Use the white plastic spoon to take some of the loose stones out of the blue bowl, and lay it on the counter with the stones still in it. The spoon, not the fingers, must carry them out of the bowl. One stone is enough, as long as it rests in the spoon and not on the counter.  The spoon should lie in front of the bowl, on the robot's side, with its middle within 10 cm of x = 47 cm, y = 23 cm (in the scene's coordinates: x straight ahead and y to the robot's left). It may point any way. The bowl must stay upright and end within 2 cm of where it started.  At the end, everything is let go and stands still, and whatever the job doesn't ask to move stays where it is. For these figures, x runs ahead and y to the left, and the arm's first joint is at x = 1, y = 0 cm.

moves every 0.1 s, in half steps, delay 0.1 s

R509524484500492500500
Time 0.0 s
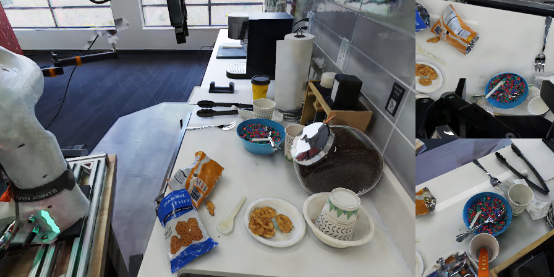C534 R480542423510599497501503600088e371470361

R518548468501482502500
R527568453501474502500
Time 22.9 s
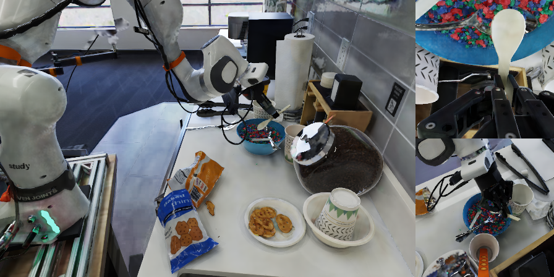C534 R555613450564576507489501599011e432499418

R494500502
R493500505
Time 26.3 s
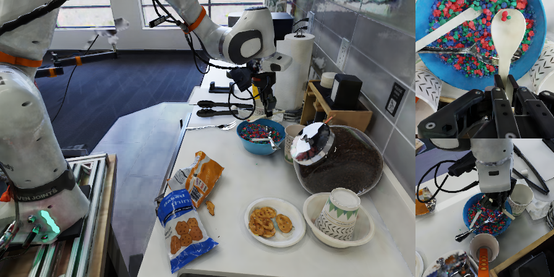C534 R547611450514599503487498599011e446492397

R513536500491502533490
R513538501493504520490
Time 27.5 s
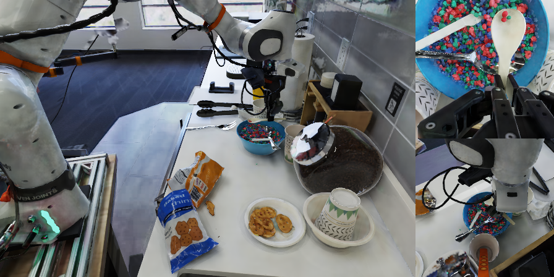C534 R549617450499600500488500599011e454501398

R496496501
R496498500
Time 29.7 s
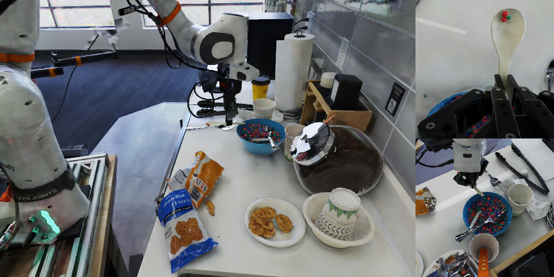C534 R510618445497600498489502599011e434481392

R433512491504498494490
R440524493504498494490
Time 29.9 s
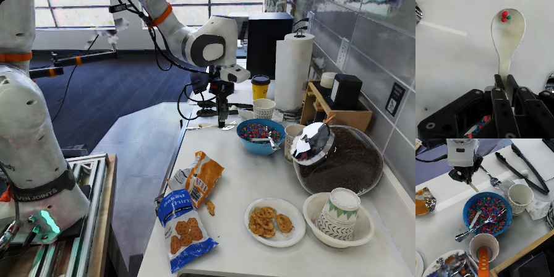C534 R503619445497600498489502599011e431479391

R451546495504498494490
R463560499504498492490
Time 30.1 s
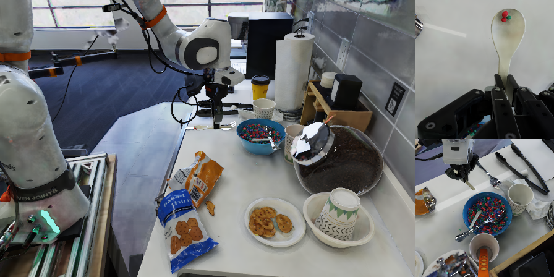C534 R498622443497600498489501599011e430478391

R477552502502498493490
R492554507502498495490
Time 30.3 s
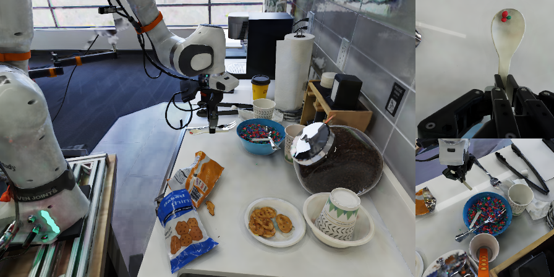C534 R496625443498600499490501599011e431479391

R502552512502498495490
R509550514502498495490
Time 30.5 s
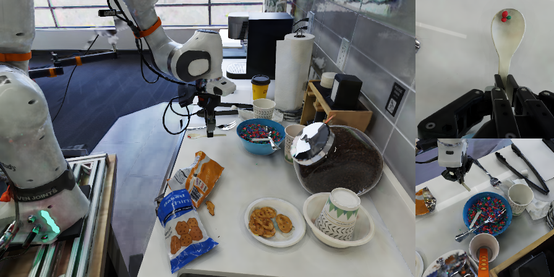C534 R495629442498600498489502599011e432480393

R509546514502498495490
R510540515502498495490
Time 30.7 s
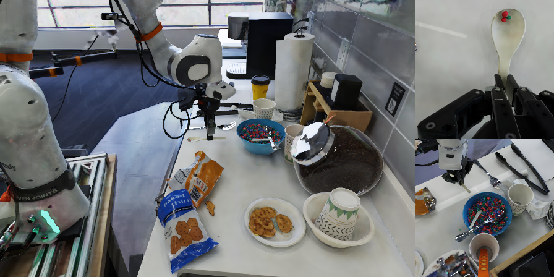C534 R494632442499600498490502599011e433481394

R511534517504498494490
R511524519504498494490
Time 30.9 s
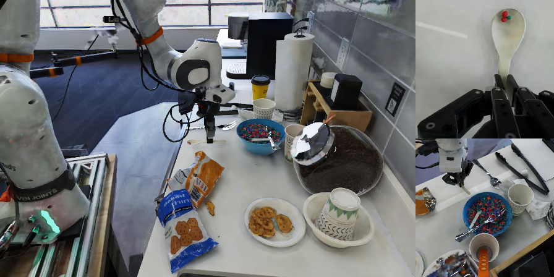C534 R494634441499600498490502599011e434482395

R511522519503498497490
R511522517
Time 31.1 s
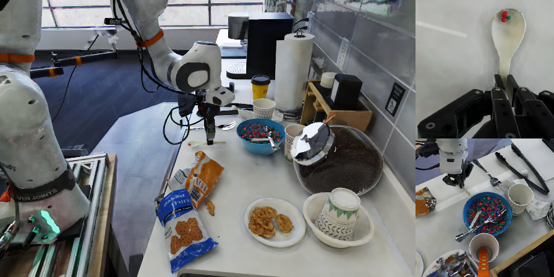C534 R494636441499600498490502599011e435483396

R511522519
R511522519505498496490
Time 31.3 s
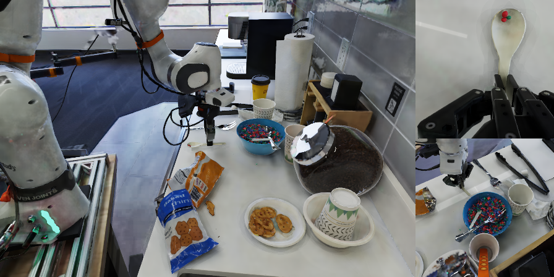C534 R494636441499600498490502599011e435484396

R511522519505498496490
R513518518505498496490
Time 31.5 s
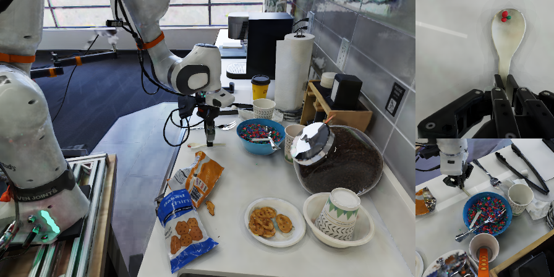C534 R494637441499600498489502599011e436484396

R513514518
R513510518
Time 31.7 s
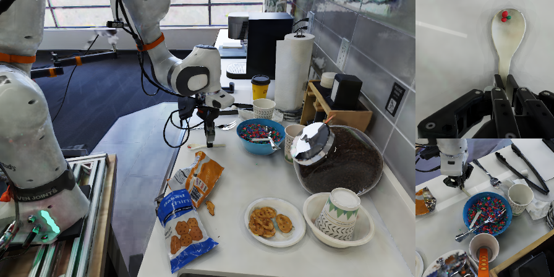C534 R494638441499600498489502599011e436485397

R513508518
R513508518
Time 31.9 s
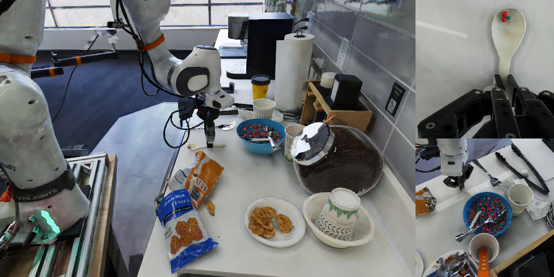C534 R494638442499600498489502599011e436485397

R509508514
R507506508
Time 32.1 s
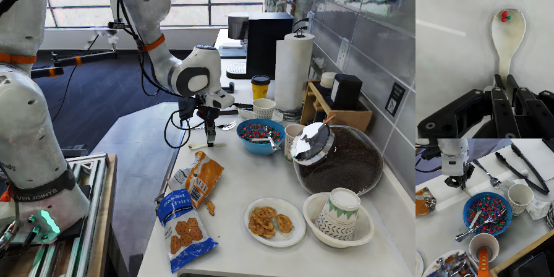C534 R495638443500600499489501599011e437485397

R505504502
hold
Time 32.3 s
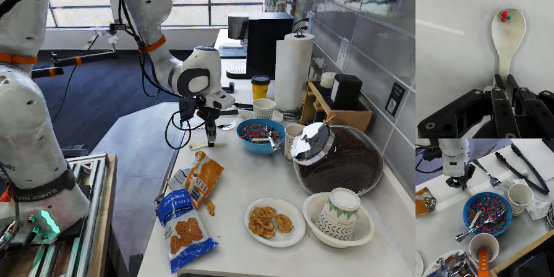C534 R496639444501600500489500599011e437486397

hold
hold
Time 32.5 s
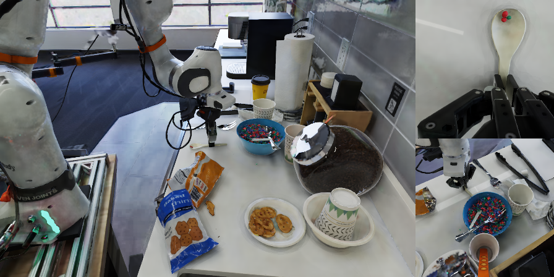C534 R496639444501600500489500599011e438486397

hold
hold
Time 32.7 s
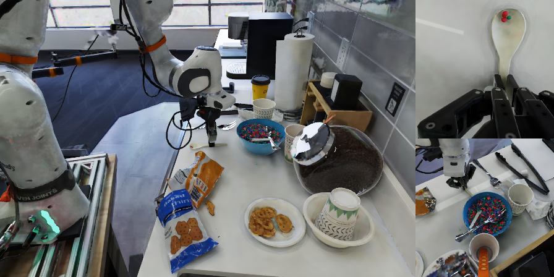C534 R496639444501600500489500599011e438486397

R499500498498500501517
R499500498498500501517
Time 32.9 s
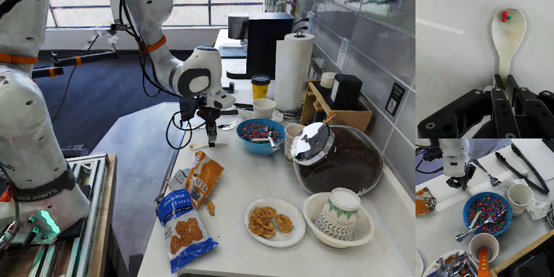C534 R496639444501600500489500599011e438486397

R499500498498500501516
R499500498500500500508
